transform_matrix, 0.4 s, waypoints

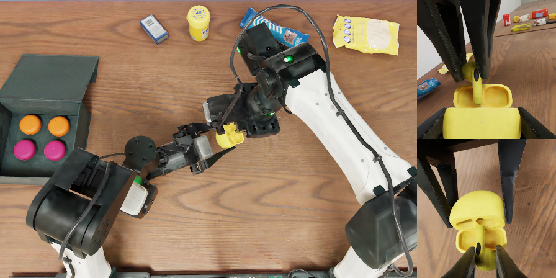R 312 -38 176, -2 30 -96, 98 22 4, 16. L 299 -9 143, 36 -93 -1, -91 -35 -24, 49. Camera 31 31 906, 33 -1 -94, -1 -100 1
right matrix: -0.220 0.975 -0.022 0.312 0.931 0.216 0.295 -0.038 0.293 0.045 -0.955 0.176; gripper: 0.016
left matrix: -0.221 -0.906 0.362 0.299 -0.097 -0.349 -0.932 -0.009 0.970 -0.241 -0.010 0.143; gripper: 0.049

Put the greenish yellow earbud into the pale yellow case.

right matrix: -0.220 0.975 -0.028 0.309 0.931 0.218 0.294 -0.032 0.292 0.038 -0.956 0.173; gripper: 0.011
left matrix: -0.220 -0.906 0.362 0.299 -0.097 -0.349 -0.932 -0.009 0.971 -0.240 -0.011 0.143; gripper: 0.038
